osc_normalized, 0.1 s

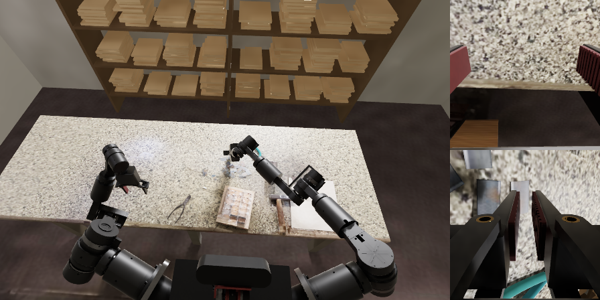R 707 22 46, 55 10 -83, 81 14 56, 11. L 366 480 151, -3 2 -100, 4 -100 -2, 86. Camera -91 16 1249, 56 3 -83, 6 -100 0

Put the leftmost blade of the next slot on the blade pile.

[-0.016, -0.005, 0.033, 0.000, 0.000, 0.000, 0.74, 0.000, 0.000, 0.000, 0.000, 0.000, 0.000, -1.00]
